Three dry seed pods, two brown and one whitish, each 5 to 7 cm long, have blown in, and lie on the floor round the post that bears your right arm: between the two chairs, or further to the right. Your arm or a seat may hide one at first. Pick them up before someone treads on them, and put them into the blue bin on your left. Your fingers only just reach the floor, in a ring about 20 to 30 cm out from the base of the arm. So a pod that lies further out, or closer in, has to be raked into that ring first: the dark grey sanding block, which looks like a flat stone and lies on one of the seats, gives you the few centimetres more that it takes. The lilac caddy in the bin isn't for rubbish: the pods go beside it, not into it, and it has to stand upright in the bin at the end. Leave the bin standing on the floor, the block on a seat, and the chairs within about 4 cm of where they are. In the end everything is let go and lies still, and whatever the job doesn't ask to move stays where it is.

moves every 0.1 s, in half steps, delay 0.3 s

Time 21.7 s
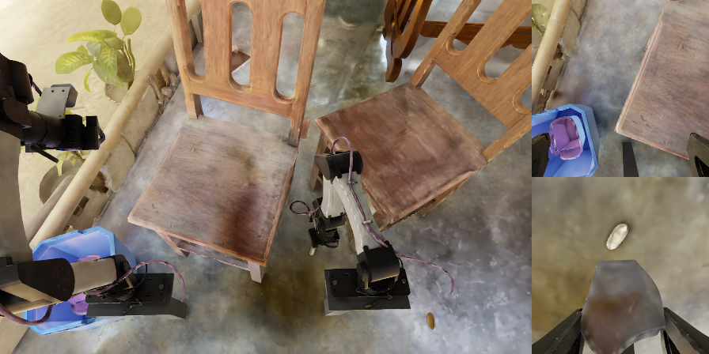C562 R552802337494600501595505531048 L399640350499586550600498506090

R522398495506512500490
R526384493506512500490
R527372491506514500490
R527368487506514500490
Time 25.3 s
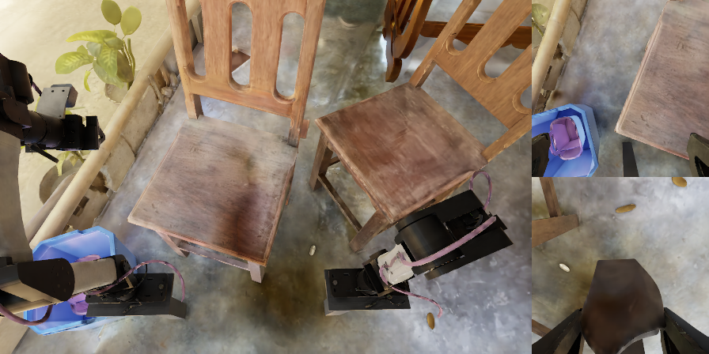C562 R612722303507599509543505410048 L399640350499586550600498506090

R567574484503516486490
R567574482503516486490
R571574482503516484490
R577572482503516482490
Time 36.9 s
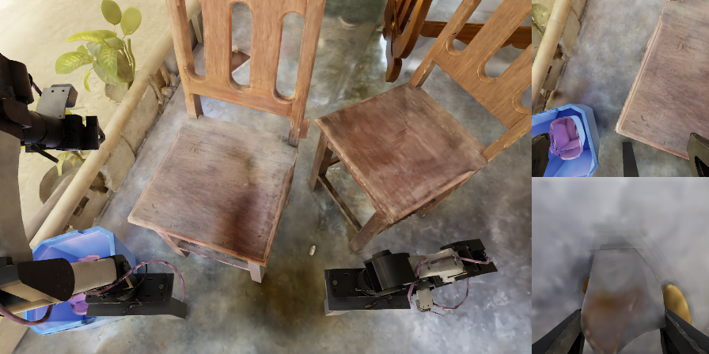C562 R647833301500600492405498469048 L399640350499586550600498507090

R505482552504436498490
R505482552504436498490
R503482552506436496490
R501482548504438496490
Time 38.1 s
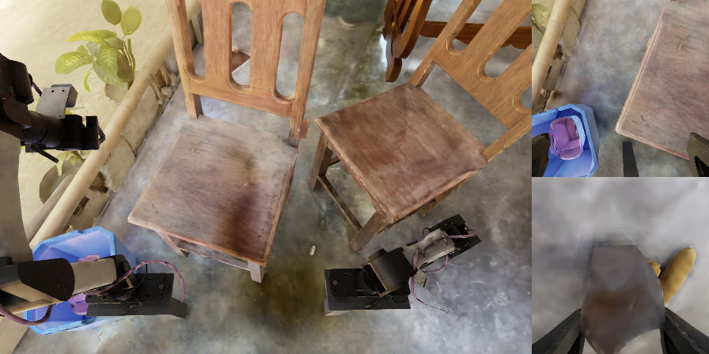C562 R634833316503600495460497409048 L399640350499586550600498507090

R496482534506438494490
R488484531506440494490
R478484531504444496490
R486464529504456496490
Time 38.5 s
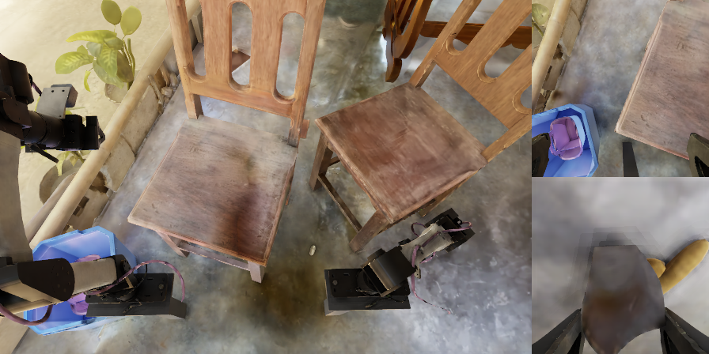C562 R628833318504600496486497401048 L399640350499586550600498507090

R498442528506468496490
R515410517508470498490
R531390516514466497490
R530376504516456497490
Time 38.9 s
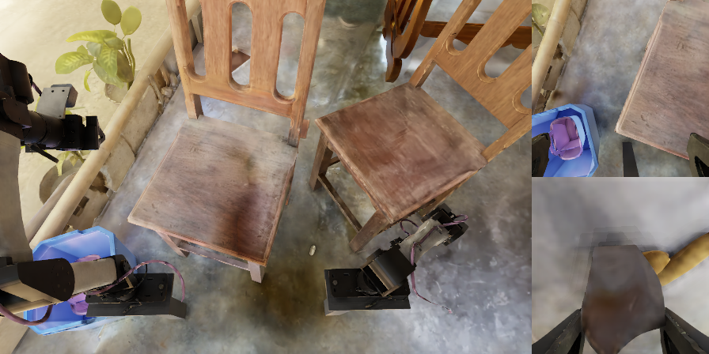C562 R621831319504600497510497401048 L399640350499586550600498507090

R519374489516448499490
R501376474512442503490
R488378469510438505490
R497418486510450503490
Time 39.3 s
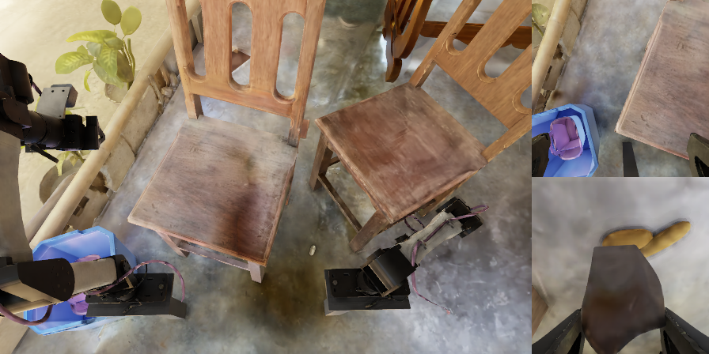C562 R620815317502600501524500403048 L399640350499586550600498507090

R508454502510466499490
R513486513508478496490
R511490515506486498490
R509490511506490498490
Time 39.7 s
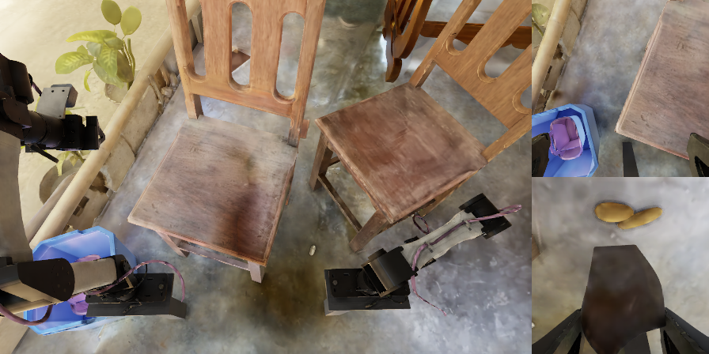C562 R617798310498600502546503411048 L399640350499586550600498507090

R507490510506492500490
R508490508504496498490
R506492506
R504494502
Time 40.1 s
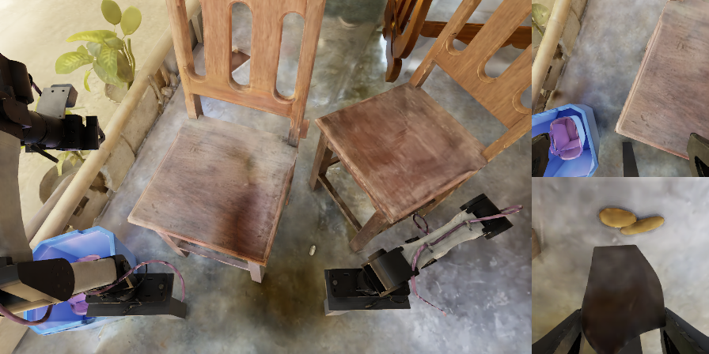C562 R617798311499600504550504414048 L399640350499586550600498507090

hold
hold
hold
hold
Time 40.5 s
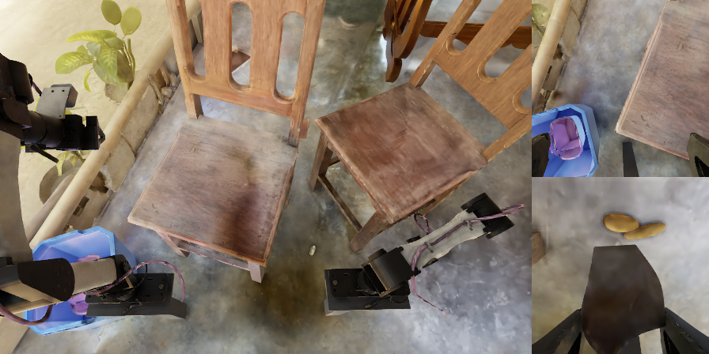C562 R619797312499600505552505414048 L399640350499586550600498507090

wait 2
R502484502500500498490
R506470504502500494490
R510444507503500490490
R515428511505498484490
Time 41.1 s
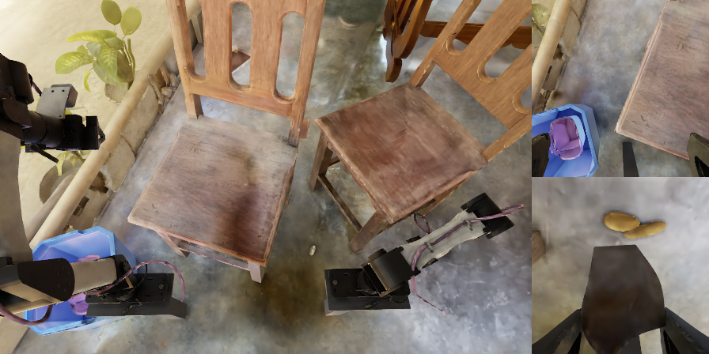C562 R618797312499600505552505415048 L399640350499586550600498507090

R519406515505498480490
R525392517507498476490
R527380522507498474490
R529376524510498472490
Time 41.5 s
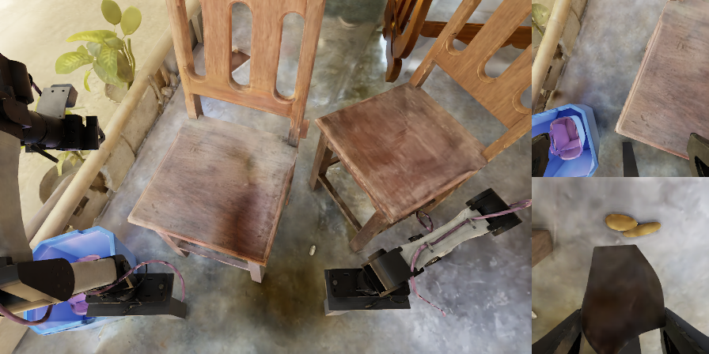C562 R618787312503600507552505415048 L399640350499586550600498507090

R527374522508500470490
R525372519508500470490
R523372517508500472490
R519374515505502476490
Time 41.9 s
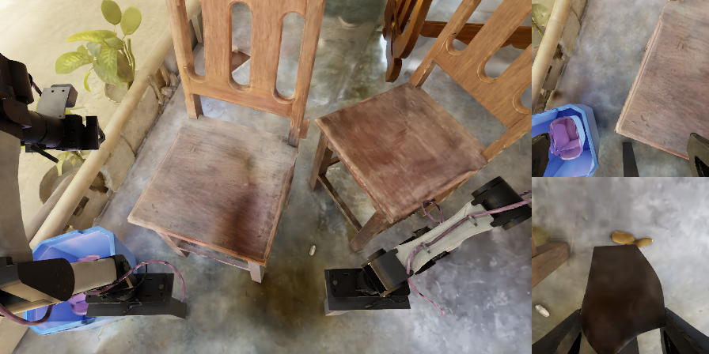C562 R621766315515598513554503416048 L399640350499586550600498507090

R519376515505502476490
R509378515503500480490
R497382518503496482490
R489386525503494484490
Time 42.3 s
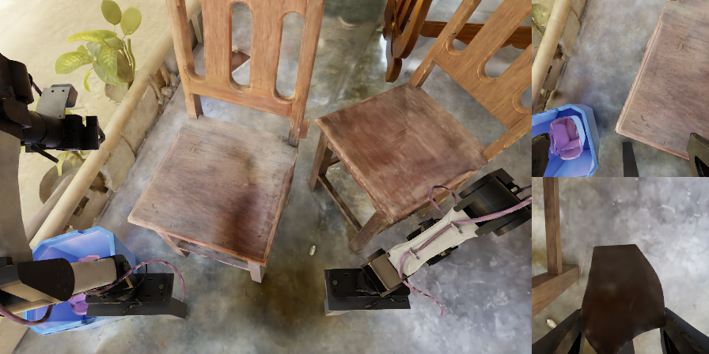C562 R626741320533592522556500417048 L399640350499586550600498507090

R478396535505490484490
R472404540505486486490
R471422548505484486490
R475434555507484484490
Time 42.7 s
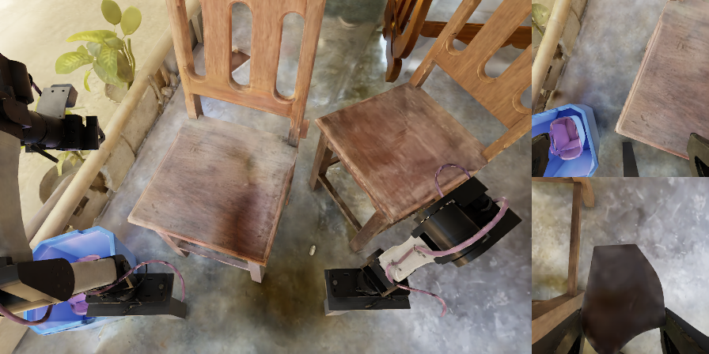C562 R627721325544585530559498419048 L399640350499586550600498507090

R480448565511482483490
R484454571515482481490
R484464577519482479490
R481474583521480477490
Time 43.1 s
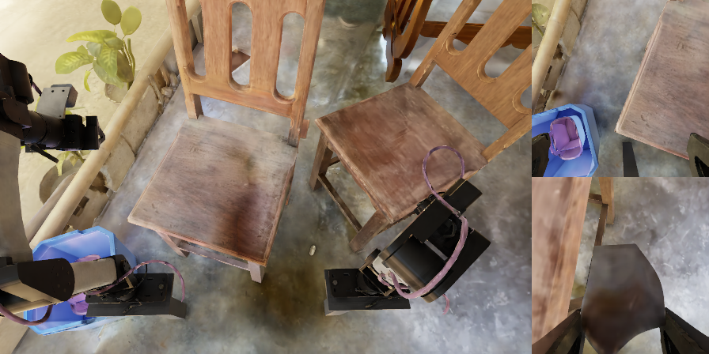C562 R621709332545580539569497428048 L399640350499586550600498507090

R477484583525480477490
R477492583525482479490
R493490562521490483490
R499494558523494483490
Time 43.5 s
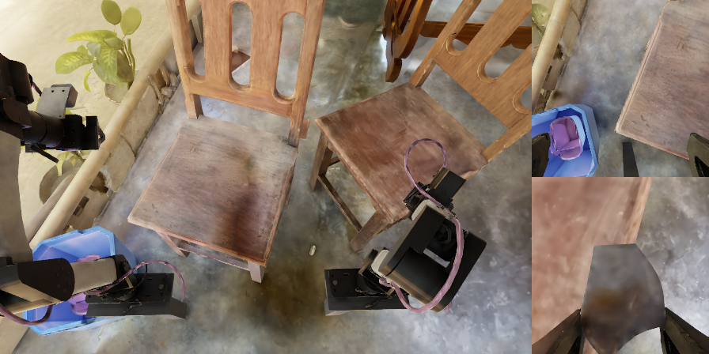C562 R614707342543574551579496438048 L399640350499586550600498507090

R501496552523496483490
R495506552523494485490
R502496542519498487490
R512488537521502487490
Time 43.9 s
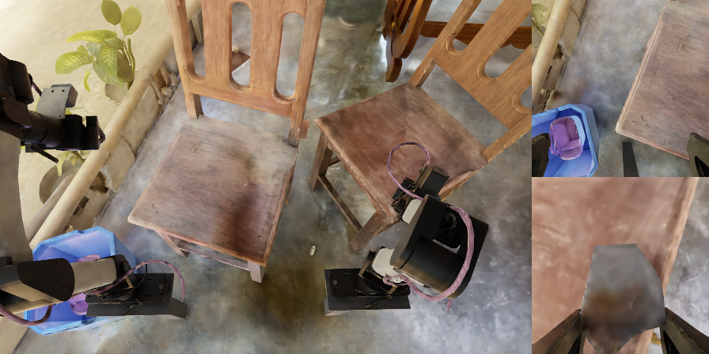C562 R609710349541569559584496446048 L399640350499586550600498507090

R516488533519504489490
R513498525515504491490
R509504521512502493490
R509500521512502493490
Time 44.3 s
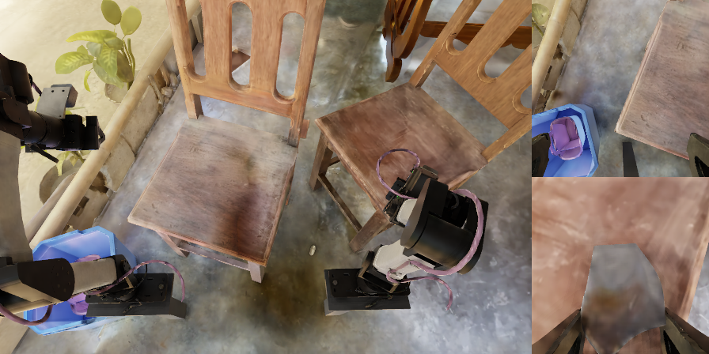C562 R607713353540566563586496449048 L399640350499586550600498507090

R509498523512502493490
R509498523512502493490
R507500520510502495490
R505498516508502494490
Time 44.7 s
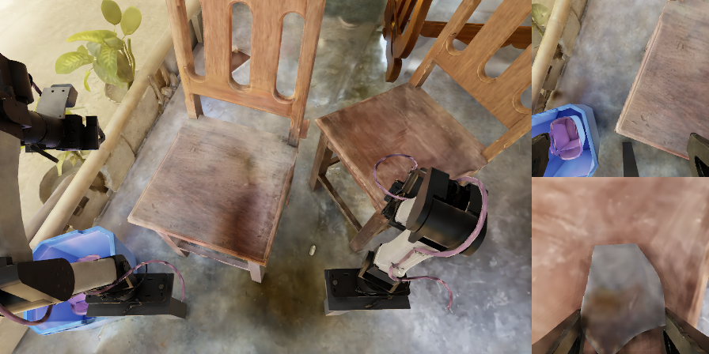C562 R607716353541565565586496449048 L399640350499586550600498507090

R505498512506502496490
R503498510506502496490
R503496510504502496490
R503496510504502496490
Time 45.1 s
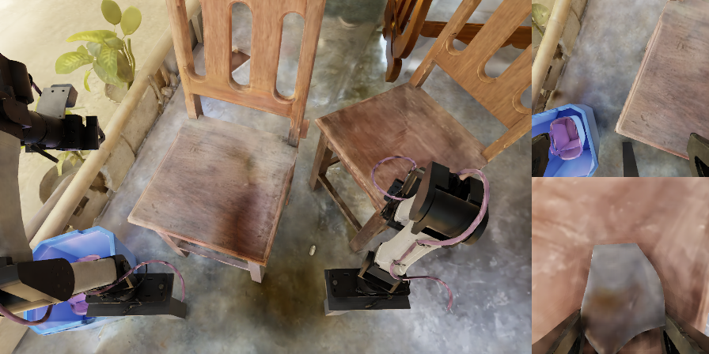C562 R608717355541562566586496450048 L399640350499586550600498507090

R503496510
R506496508
R506496506
R506496504
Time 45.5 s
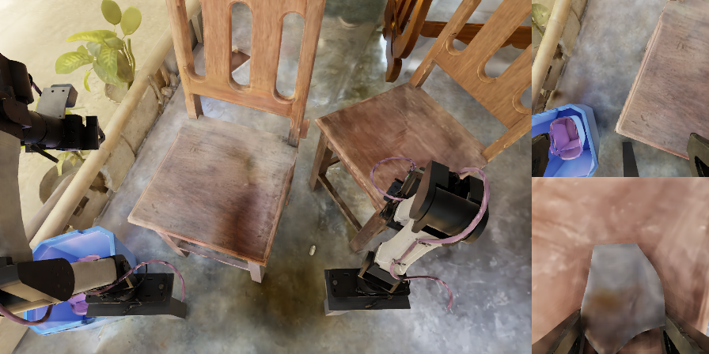C562 R607717355542562567586496450048 L399640350498586550600498507090

R504496504
R504496504
R502496504
R502496504
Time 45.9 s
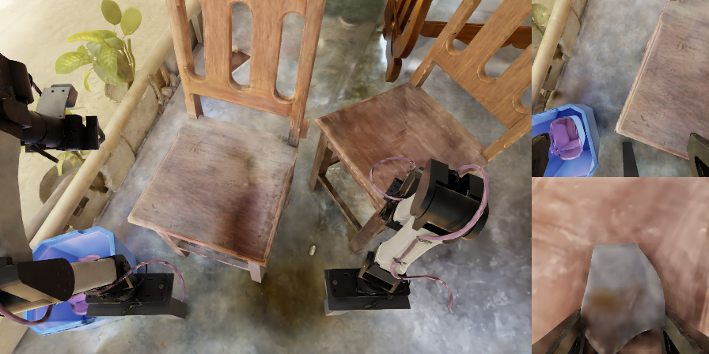C562 R608717355543561567586496449048 L399640350498586550600498507090

R502496504
R502496504
R502498502
hold
hold
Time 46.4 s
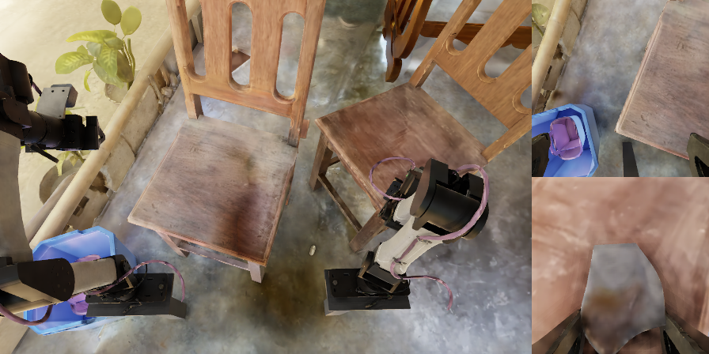C562 R608717356543561567586496449048 L399640350498586550600498507090

hold
R500500500500500500525
R500500500500500500525
R500500500500500500522
hold
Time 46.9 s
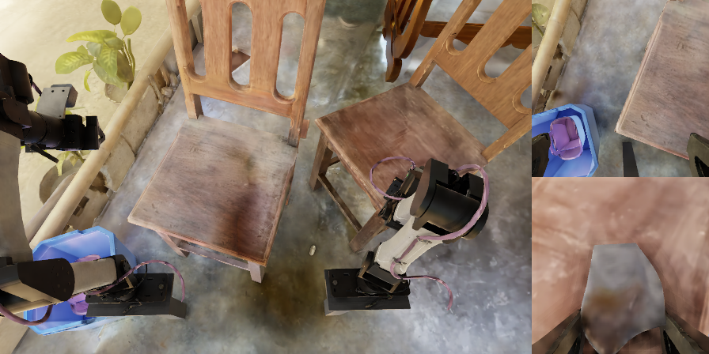C562 R608717356543560567586496449049 L399640350498586550600498507090

hold
hold
R498486496
R496468494
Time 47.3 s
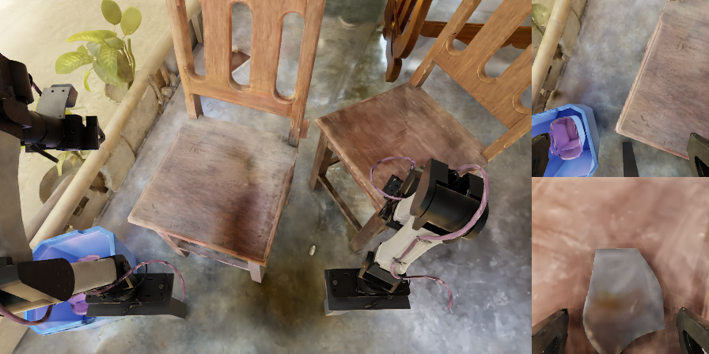C562 R608716356543560567586496449071 L399640350498586550600498507090

R499442486500504502500
R501426476502506504500
R515446451500518508494
R522474429497526514494
R531508410495536522500
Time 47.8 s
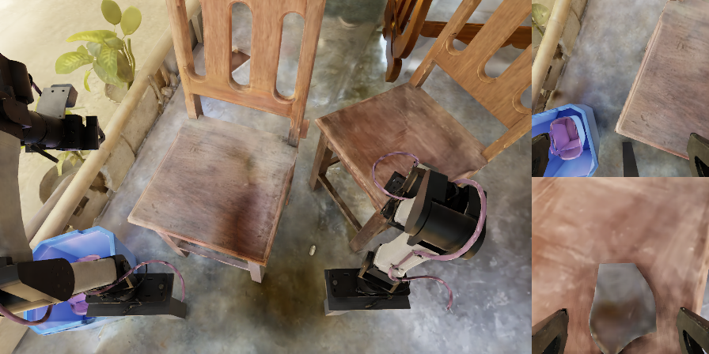C562 R609706357545555570585497448071 L399640350498586550600498507090

R533520404497540524500
R529536404496542528500
R523550403494542532500
R515568413492540538500
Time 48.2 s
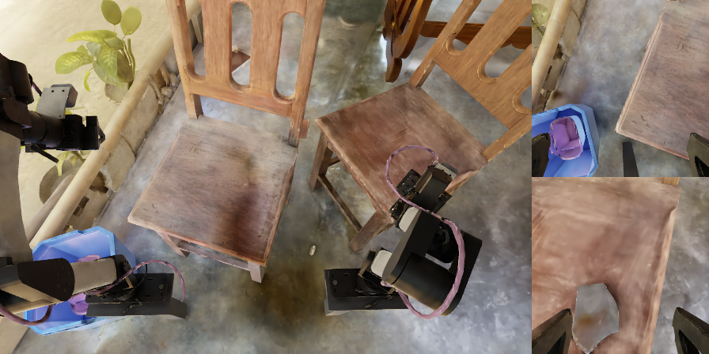C562 R614698350553553566578501437066 L399640350498586550600498507090

R511578420490538541500
R504588430488534543500
R502590436487534545500
R505582446492534542500
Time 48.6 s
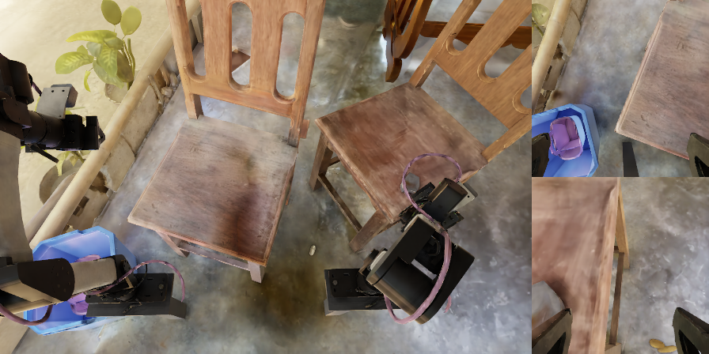C562 R622704335560562550557509419066 L399640350498586550600498507090

R509574452494534538500
R508574456496534534500
R506574458498534532500
R506574462500534530500
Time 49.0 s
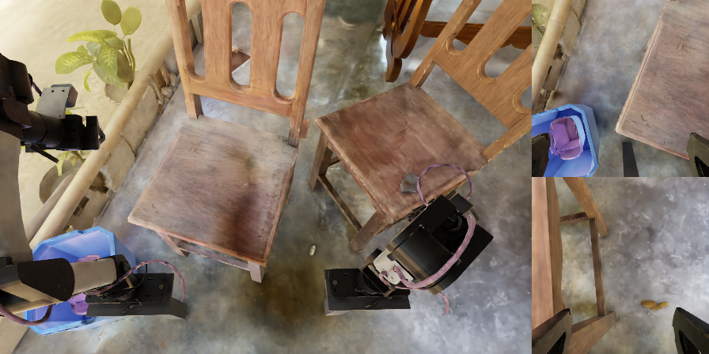C562 R624716327554577535541513410066 L399640350498586550600498507090

R508574466502534528500
R508574470503534526500
R506576472503532524500
R503578474503532522500
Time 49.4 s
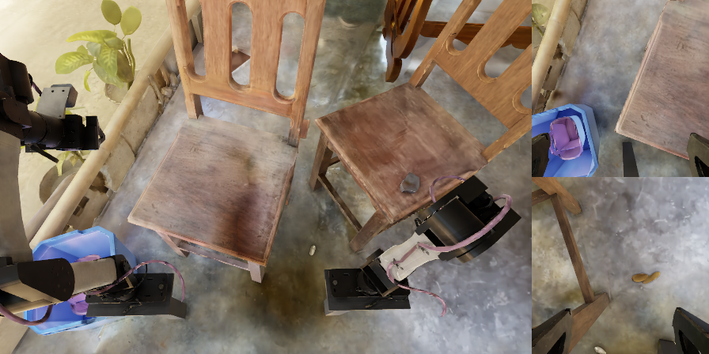C562 R625731319543588521519514403066 L399640350498586550600498507090

R501580474503532522500
R499582476505532520500
R497582478505532520500
R493584480505530520500
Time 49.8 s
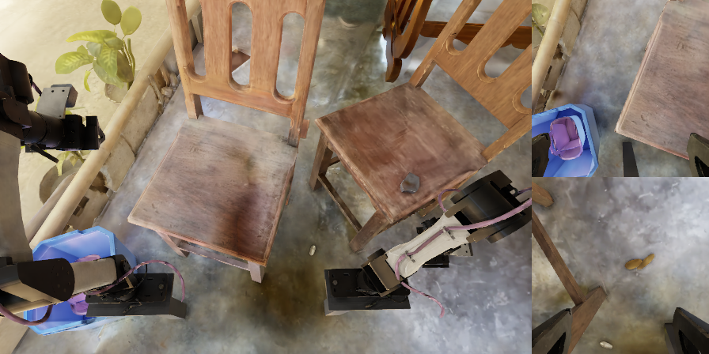C562 R627742315536592514503514401066 L399640350498586550600498507090

R491584479503530520500
R489586481503528518500
R485588481503528518500
R481588481503528518500
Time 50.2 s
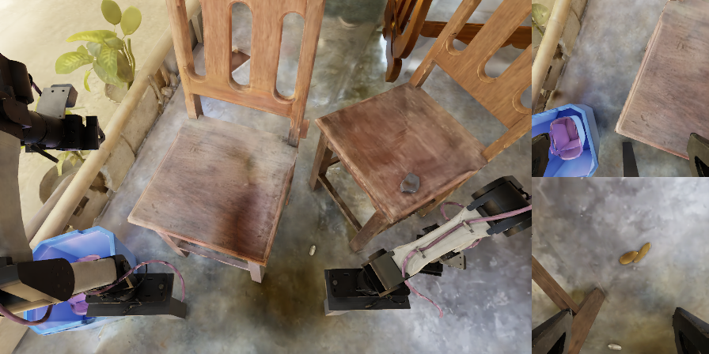C562 R629758312529595509484514402066 L399640350498586550600498507090

R481588481503526520500
R479588483503526518500
R477588483503526518500
R471588482503526520500
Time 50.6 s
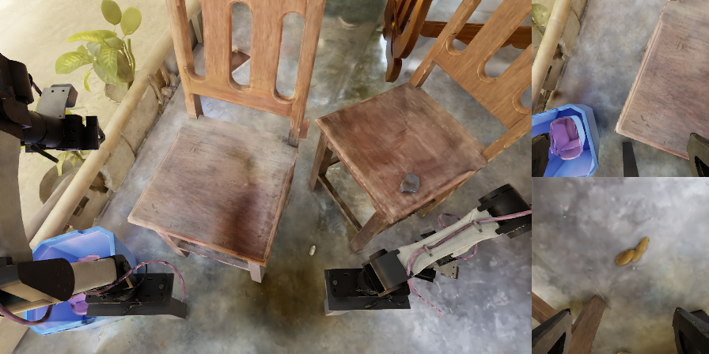C562 R631770310524597506472513405066 L399640350498586550600498507090

R467588482503526522500
R467588482503526522500
R463590480501526524500
R457590478501526526500
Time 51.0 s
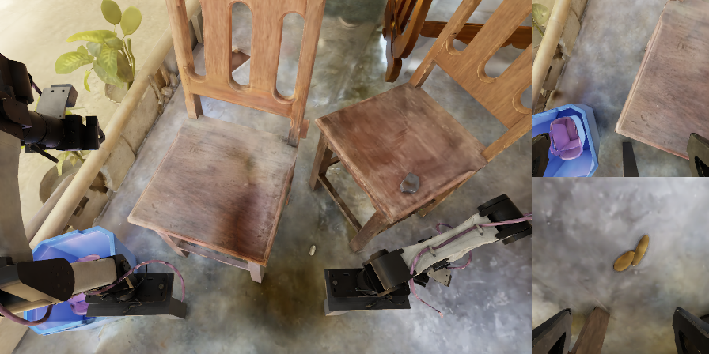C562 R633784309521598505461514409066 L399640350498586550600498507090

R453590477499526526500
R449590475498526528500
R447590477498526528500
R445584475498526530500
